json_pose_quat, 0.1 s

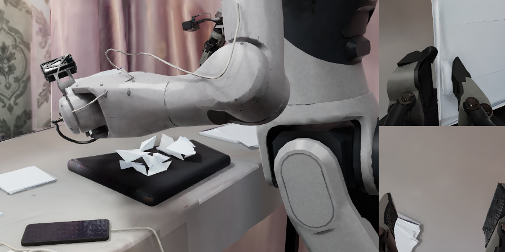R 475 -344 165, 33 23 -91, 26 -95 -14, 88. L 402 272 155, 79 -56 -26, -48 -82 30, 12. Camera -445 994 451, 57 -77 -30, -80 -60 0
{"right": {"position": [0.475, -0.344, 0.165], "rotation": [0.095, -0.972, -0.116, -0.183], "gripper": 0.088}, "left": {"position": [0.402, 0.272, 0.155], "rotation": [0.272, 0.786, -0.119, 0.543], "gripper": 0.012}}

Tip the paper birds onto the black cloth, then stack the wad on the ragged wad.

{"right": {"gripper": 0.089}, "left": {"position": [0.415, 0.257, 0.169], "rotation": [0.293, 0.808, -0.119, 0.497], "gripper": 0.000}}
